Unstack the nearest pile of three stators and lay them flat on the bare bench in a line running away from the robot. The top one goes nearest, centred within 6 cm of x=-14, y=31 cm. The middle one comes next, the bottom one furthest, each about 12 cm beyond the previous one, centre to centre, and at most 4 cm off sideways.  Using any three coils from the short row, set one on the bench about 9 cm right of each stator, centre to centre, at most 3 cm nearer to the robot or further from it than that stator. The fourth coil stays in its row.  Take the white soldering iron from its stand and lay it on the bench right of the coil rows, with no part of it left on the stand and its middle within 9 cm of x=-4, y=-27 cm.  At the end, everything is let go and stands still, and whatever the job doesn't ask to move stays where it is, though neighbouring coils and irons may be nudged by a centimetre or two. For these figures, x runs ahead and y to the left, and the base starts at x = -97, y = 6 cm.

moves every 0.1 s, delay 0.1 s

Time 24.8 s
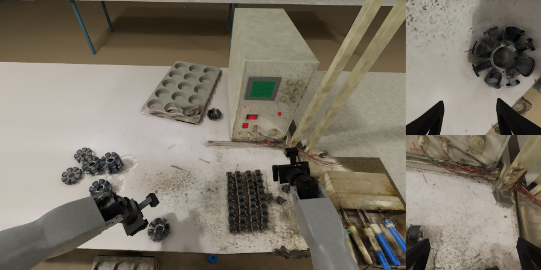C550 R586686364509561579598483502089e579656212 L440700311517598513559500419054e366597232 E500549

L467491519501496500500
L476493512
L479492514500497500500
L476492516500497499500
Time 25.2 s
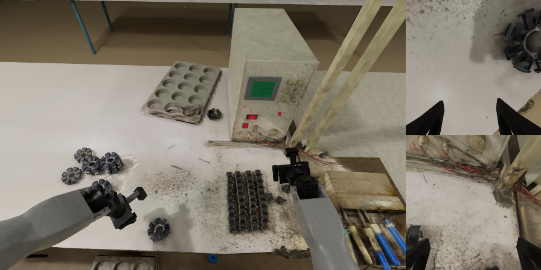C550 R586686364509561579598483502089e579656212 L427699316516598513562500422054e363593233 E500549

L471491520500496499500e495485506
L479492515e496487506
R499498500 L477488518501497501500
L475488520501497500500
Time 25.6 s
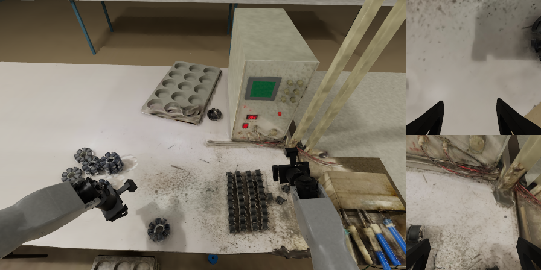C550 R586686364509561579598483502089e579656212 L418697323515598514566500425054e362590234 E500549

L471491518500497499500
L478494513
L478492514501497501500
L476491516501497500500
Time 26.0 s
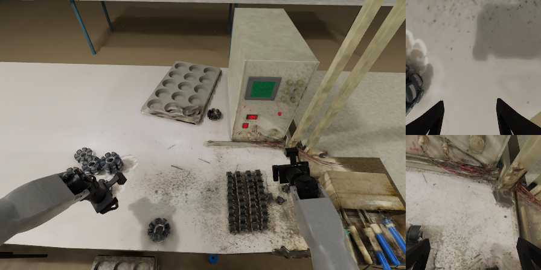C550 R586686364509561579598483502089e579656212 L408696327514598513569500427054e362588235 E500549

L472490520501497499500
L479493515
L479496515501497501500
L480499515500497500500
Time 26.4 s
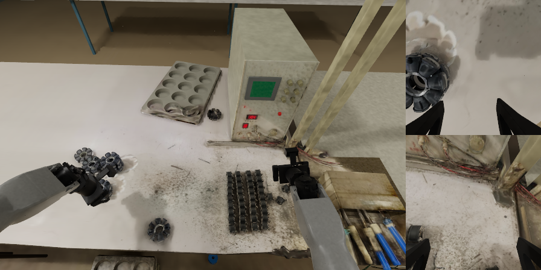C550 R586686364509561579598483502089e579656212 L399694333514598515572500430054e362588236 E500549

L478500517500496500500
L483499515
L496499508
L501503506
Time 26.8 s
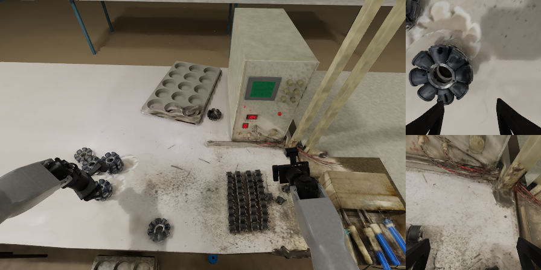C550 R586686364509561579598483502089e579656212 L390696338513598515575501434054e363589238 E500549

L503507505
L503509505
L504507503
L503506502
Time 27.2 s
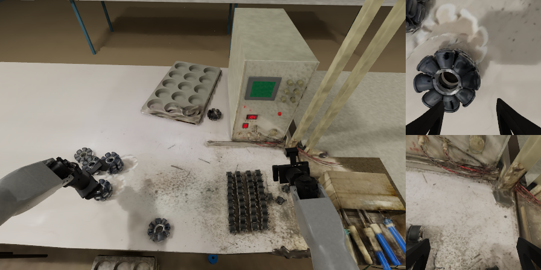C550 R586686364509561579598483502089e579656212 L390699340513598516575501434054e364591239 E500549

L503505502
L502505502
L503506502
L504504502
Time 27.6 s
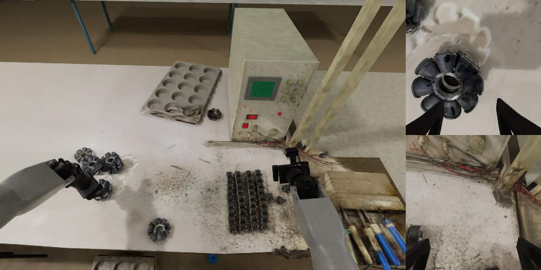C550 R586686364509561579598483502089e579656212 L390701341513598516575501434054e365592241 E500549

L504501501e500496505
L504498500e499494503
L502494504
L502493506
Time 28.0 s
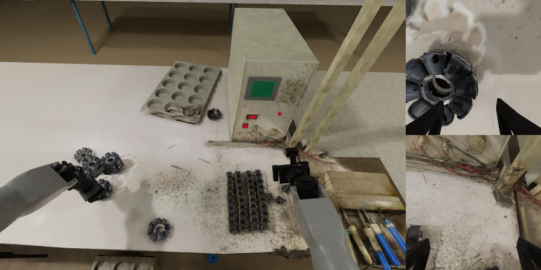C550 R586686364509561579598483502089e579656212 L391703340513598515574500433054e366592242 E500549

L503496502
L502498500
L501498500
L501498500
L501497500
L501498501
L500498500
R500498501 L500498500
hold
R500498500
hold
L500498500
R500498500
R500498500
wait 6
L500498500
R500498501 L501505502
L501510503
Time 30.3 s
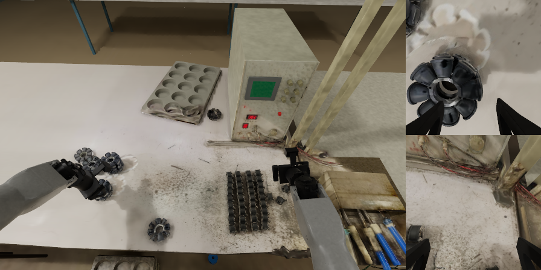C550 R586686364509561579598483502089e579656212 L391703341514598516574501433054e366593242 E500549

L501512503
L503510501500500499500
L502508501
L500507501
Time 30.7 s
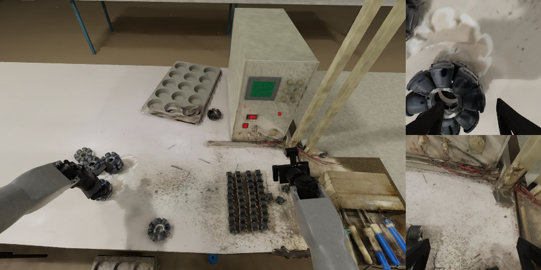C550 R586686364509561579598483502089e579656212 L392706343515598517574500433054e368595244 E500549

L499507501
L502508500
L502509500
L501506499
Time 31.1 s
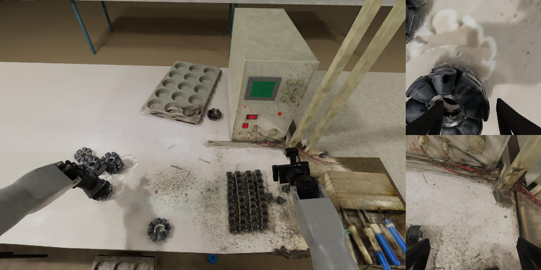C550 R586686364509561579598483502089e579656212 L392708344515597517575500433054e369596245 E500549

L501502499500500500460
L500500499500500500460
L500500499500500500461
L500500499500500501466
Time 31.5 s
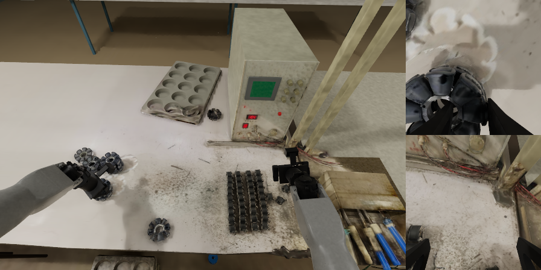C550 R586686364509561579598483502089e579656212 L392709344515597517575500433035e369597245 E500549

L500500499500500501466
L499500499500500500466
hold
hold
hold
R501498500
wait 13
R499498500
hold
hold
hold
R500498500
hold
R500498500
R500498500
L503485499
R500498500 L506471498499500501490
R500498500 L521473497499503500490
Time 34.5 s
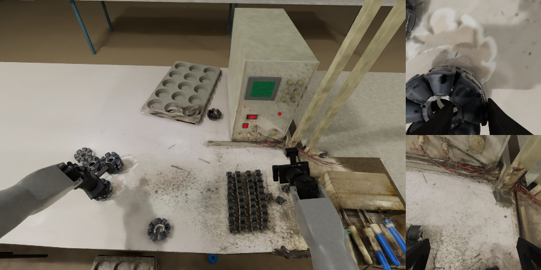C550 R586686364509561579598483502089e579656212 L394708341513598515574500433035e369596244 E500549

R500498500 L529480498500504500490
R500498500 L533483504502505500490
R500498500 L538487501501505499490
R500498500 L538490500501504499490
